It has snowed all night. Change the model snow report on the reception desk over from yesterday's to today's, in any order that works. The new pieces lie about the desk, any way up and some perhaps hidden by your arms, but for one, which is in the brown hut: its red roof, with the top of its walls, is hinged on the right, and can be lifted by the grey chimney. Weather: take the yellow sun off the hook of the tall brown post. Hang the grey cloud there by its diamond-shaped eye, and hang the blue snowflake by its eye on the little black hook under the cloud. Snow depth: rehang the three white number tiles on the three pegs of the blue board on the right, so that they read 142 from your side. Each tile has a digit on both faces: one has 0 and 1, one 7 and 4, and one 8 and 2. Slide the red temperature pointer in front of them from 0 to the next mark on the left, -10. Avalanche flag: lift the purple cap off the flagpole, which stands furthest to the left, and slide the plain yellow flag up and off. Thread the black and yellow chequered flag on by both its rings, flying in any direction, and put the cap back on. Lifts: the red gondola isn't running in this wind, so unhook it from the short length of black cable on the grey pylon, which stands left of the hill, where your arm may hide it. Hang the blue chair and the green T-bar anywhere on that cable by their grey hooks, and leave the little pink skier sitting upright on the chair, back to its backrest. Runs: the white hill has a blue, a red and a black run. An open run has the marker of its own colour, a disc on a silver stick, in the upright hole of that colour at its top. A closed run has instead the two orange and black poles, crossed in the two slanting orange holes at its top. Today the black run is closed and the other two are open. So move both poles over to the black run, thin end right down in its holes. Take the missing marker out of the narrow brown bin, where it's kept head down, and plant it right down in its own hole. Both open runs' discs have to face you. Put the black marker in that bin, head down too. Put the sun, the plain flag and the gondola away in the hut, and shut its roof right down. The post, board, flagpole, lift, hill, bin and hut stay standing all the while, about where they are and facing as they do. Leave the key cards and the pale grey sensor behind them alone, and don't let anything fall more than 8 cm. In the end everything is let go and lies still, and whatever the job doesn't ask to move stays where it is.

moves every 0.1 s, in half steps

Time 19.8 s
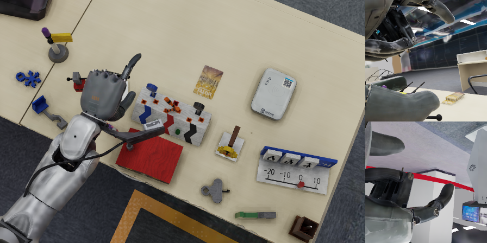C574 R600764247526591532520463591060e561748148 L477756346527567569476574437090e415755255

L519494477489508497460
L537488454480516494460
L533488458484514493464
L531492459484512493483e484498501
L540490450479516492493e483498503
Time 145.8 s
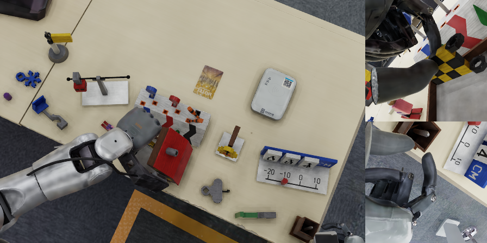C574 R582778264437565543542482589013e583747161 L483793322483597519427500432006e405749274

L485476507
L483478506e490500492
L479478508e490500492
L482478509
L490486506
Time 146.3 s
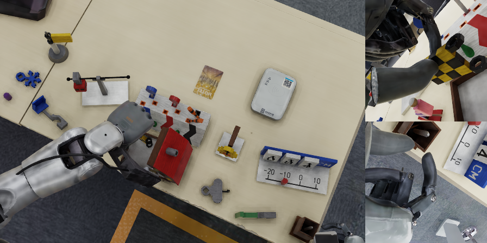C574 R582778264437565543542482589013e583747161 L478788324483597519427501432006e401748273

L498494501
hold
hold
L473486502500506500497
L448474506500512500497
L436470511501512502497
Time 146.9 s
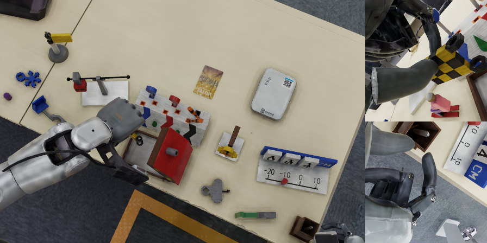C574 R582778264437565543542482589013e583747161 L472784325484597520423500436006e394745275

L436478511502512499497
L432484511502514499497
L431488510501514502497
L434502510500514500497
L435518509500512500497
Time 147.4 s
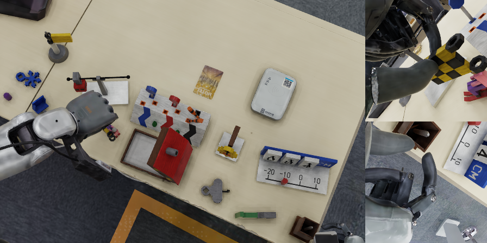C574 R582778264437565543542482589013e583747161 L456782327488597522415502447006e379735276

L435526509499510503497
L461516505501506502498
L468516506501504502498
L472518503500506500498
L470518504500506500498
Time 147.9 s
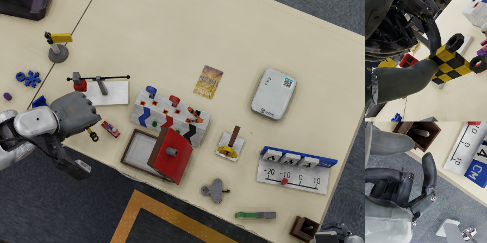C574 R582778264437565543542482589013e583747161 L446787328490597523412502452006e374730276

L477514505
L480512505501502502498
L483510503501504502498
L487508501
L488508503
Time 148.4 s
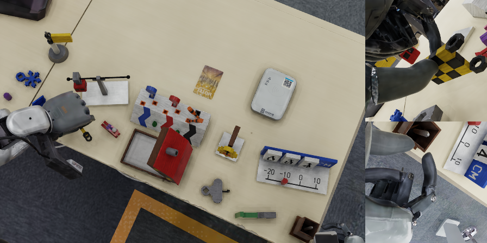C574 R582778264437565543542482589013e583747161 L442789329490597524411502455006e373729276

L488508503500502500498
L487508501
L491506501
L496504500
hold
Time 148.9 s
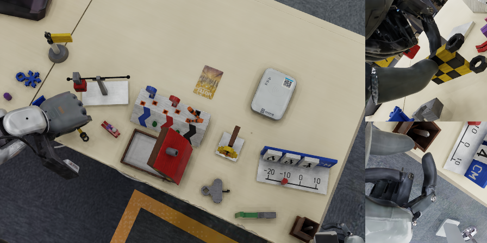C574 R582778264437565543542482589013e583747161 L440790329491597524411502455006e372729275

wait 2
L500512500
L500522500
L502524499498502501498
L503512501
L503508501
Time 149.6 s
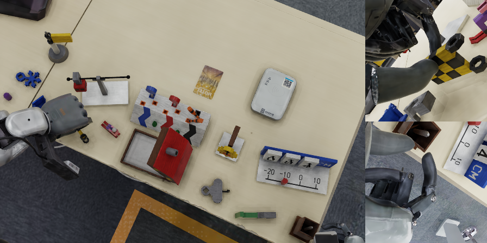C574 R582778264437565543542482589013e583747161 L440794329490597524410501456006e374730275

L503512501
L502514499
L503512501
L503512501
L504512500
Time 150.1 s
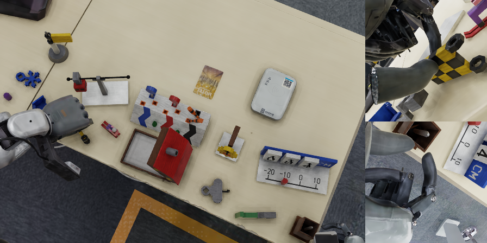C574 R582778264437565543542482589013e583747161 L440798330490597524410501456006e375732275

L503506498
hold
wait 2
L503500501500500500514
L500500500500500500508
hold
